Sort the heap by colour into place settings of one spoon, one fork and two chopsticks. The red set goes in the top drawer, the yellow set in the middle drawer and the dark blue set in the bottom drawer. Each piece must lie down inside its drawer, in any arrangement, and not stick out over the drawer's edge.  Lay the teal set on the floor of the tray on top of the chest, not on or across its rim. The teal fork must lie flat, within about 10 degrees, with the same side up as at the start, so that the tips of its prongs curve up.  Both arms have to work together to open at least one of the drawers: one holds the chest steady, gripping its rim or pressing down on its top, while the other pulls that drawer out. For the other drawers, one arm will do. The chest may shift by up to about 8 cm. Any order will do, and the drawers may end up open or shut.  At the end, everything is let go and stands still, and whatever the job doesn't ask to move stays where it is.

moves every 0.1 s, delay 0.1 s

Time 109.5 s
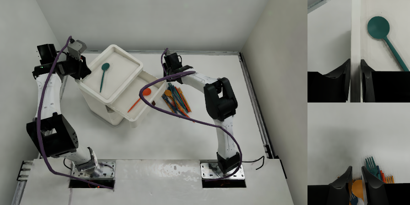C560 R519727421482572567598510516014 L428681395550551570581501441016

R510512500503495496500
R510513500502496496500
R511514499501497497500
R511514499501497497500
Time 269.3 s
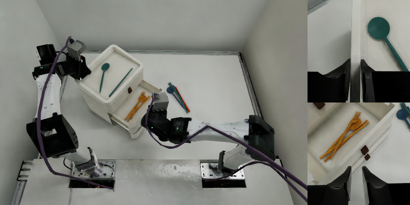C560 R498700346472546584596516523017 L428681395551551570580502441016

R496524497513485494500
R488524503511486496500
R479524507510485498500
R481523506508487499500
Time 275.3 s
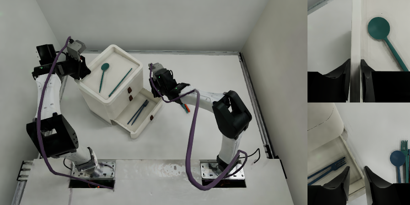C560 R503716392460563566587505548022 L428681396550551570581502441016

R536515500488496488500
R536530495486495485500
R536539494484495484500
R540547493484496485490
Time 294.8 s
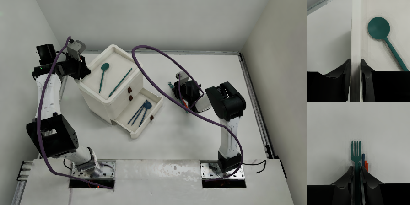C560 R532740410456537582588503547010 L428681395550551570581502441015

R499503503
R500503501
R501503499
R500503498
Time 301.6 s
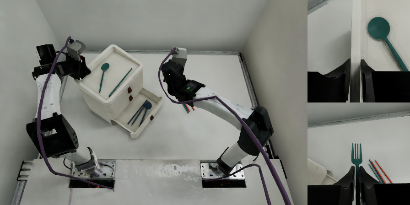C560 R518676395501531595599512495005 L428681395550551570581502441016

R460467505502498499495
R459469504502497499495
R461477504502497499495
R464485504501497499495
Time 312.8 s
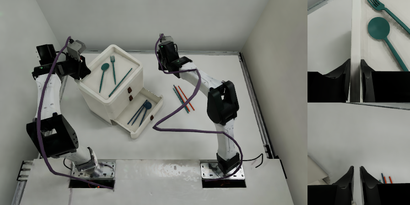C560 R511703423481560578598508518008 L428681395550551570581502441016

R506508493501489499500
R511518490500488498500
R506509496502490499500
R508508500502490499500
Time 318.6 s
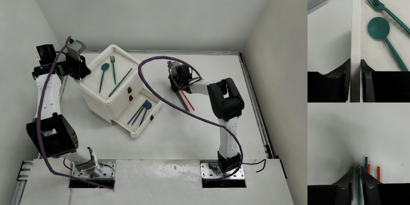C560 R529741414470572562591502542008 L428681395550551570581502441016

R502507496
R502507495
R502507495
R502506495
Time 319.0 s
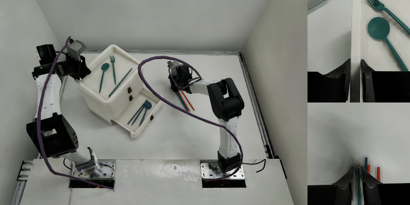C560 R529741413470572562591502542008 L428681395550551570581502441016

R501502497
R501502497
R501502497
R501502497
R501502497
R501502497
R501502497
R501502497
R501502497
R501502497
R501503497
R501504498
R501504498
R501504498
R501503498498500500491
R501504498498500500491
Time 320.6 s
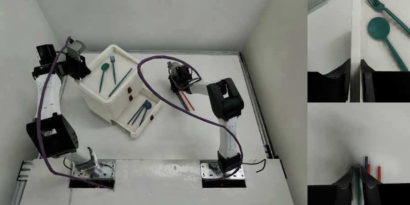C560 R530742413470572562591502541006 L428681395550551570581502441016

R501504497
R500504497
R500503497
R500503497
R500495498499500500497
R499487499500500500497
R500474497
R501461496500502500497
R504444489501508501497
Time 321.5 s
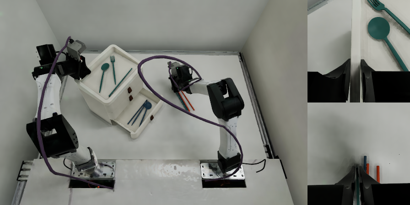C560 R531742412471574561591502541003 L428681395550551570581502441016

R505430486503515502497
R506414486507522503497
R502422497511519503497
R502422494512521503497
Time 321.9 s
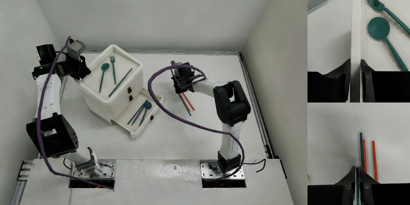C560 R534733404480580556595502531003 L428681395550551570581502441016

R506426491511524503497
R510422485510528502497
R506427494513522503497
R506420495515524504497
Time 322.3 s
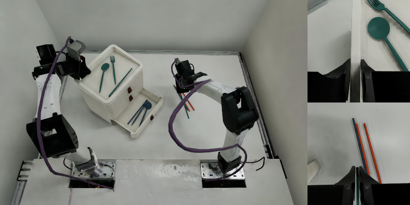C560 R537722397493582557599499513003 L428681395550551570581502441016

R507416495515526504497
R505426500514522504497
R503427500515520504497
R505432499515519504497
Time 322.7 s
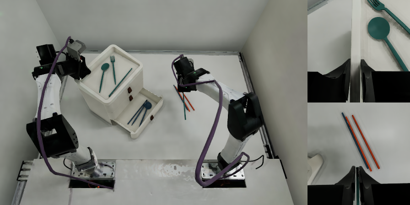C560 R539711392505581558600497495003 L428681395550551570581502441016

R504442502514515503497
R500447507515510504497
R498452511516507505497
R497455514516505505497
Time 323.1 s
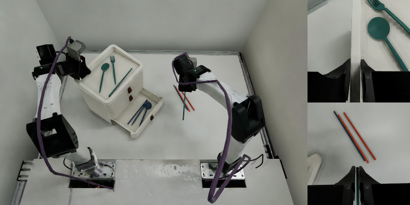C560 R541706389513582556599494484003 L428681395550551570581502441016

R495455516516504506497
R494454517517503506497
R494457516516502506497
R495468512512502504497
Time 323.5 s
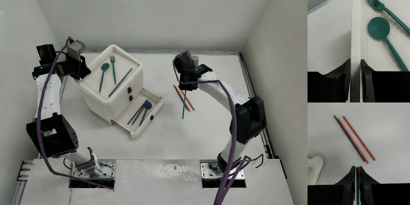C560 R541701390514579560598497482003 L428681395550551570581502441016

R496485509507501502497
R497500506
R498508502
R499510501
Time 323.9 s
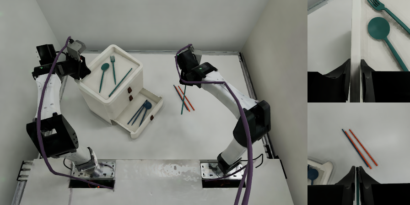C560 R540692393512572568598502480003 L428681395550551570581502441016

R499510500
R499510500
R500509499
R500506499
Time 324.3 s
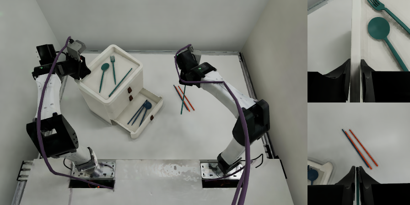C560 R539694393513573568598502480003 L428681395550551570581502441016

R500503498
R500502498
R500502498
R500502498
R500502498
R500502498
R500502498
R500502498
R500502498
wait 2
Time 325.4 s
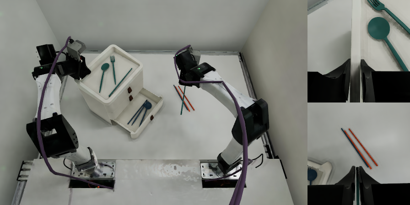C560 R540695393513573567598501480003 L428681395550551570581502441016

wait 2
R487493503502502505497
R473486506504504510497
R474486506504504510497
R468479509506505513497
R467475510507507515497
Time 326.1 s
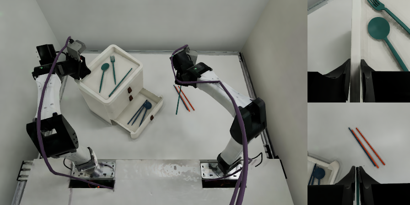C560 R534694393510573568598507479003 L428681395550551570581502441016

R463472512508508517497
R458470513509508518497
R458472512509508518497
R461473513509509517497
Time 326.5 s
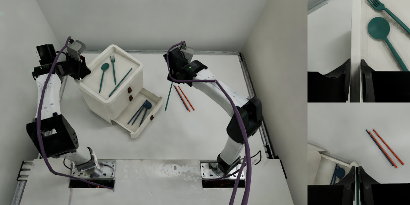C560 R523688395503569572595521476003 L428681395550551570581502441016

R461471514509510518497
R460468517511511519497
R462467517511511518497
R462467517512511519497
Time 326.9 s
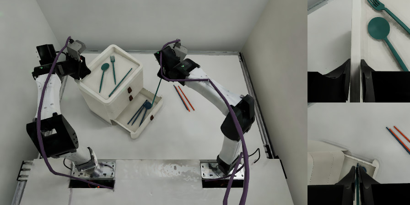C560 R510683396496566575589537473003 L428681395550551570581502441016

R461466518512511519497
R463466518512511519497
R462465519512511519497
R461464518512511519497
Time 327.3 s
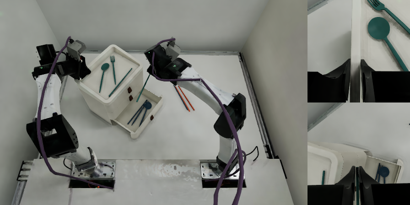C560 R498677399491559580580552471003 L428681395550551570581502441016

R463465518512511519497
R465471518511511518497
R470477517509510515497
R474481516508510513497
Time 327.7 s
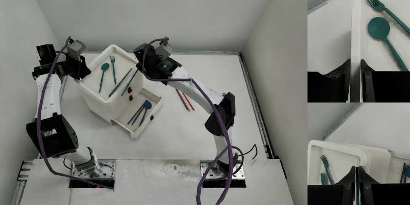C560 R486671401488552585570565470003 L428681395550551570581502441016

R478483515507509511497
R487489512506507508497
R494493510505506505497
R499495510504505503497
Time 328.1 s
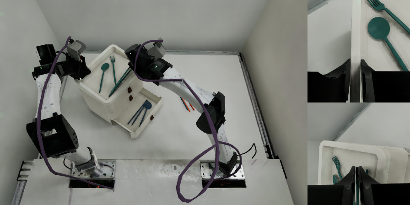C560 R479671403487548587563571470003 L428681395550551570581502441016

R500497510503505502497
R499501509502504501497
R498502509502504501497
R498499509502504501497
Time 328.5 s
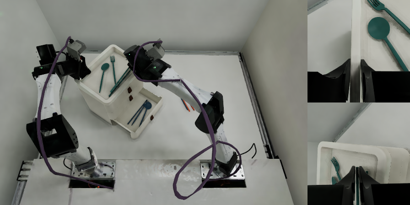C560 R478673404489549587563571468003 L428681395550551570581502441016

R499494508503504502497
R500490507504504502514
R502489505504503502512
R503488505504503502510
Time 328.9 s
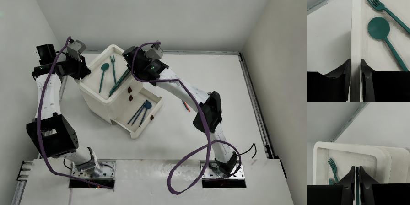C560 R477675405489549586563571468009 L428681395550551570581502441016

R502489505503503502500
R503489505503503501500
R503490504503503501500
R502491504503502501500
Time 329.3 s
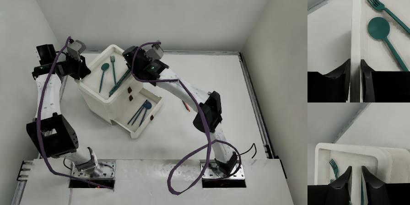C560 R477674406490548587562571468015 L428681395550551570581502441016

R501495503
R500496502
R499497501
R499498501
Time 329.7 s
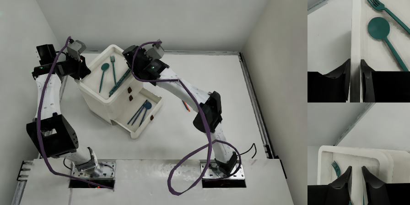C560 R478673406491546588562572468015 L428681395550551570581502441016

hold
hold
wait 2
R505487500499500500500
R511473500499501500500
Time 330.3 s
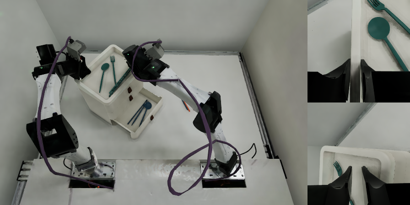C560 R478672407491546588561573469015 L428681395550551570581502441016

R524474508499504499500
R536487516498507498500
R544507522495509495500
R540512519495508494500
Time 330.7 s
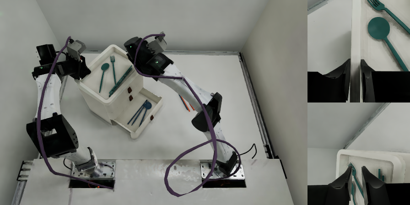C560 R480662409491542590557577470015 L428681395550551570581502441016

R539511519496507495500
R537510518496505496500
R540511520496505495500
R532509514497503496500
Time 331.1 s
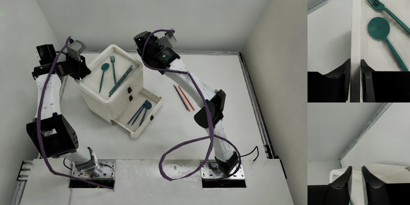C560 R491664417500544590556574463015 L428681395550551570581502441016

R532514511496497493500
R529522507495491491500
R527519503495488491500
R521516500496482491500
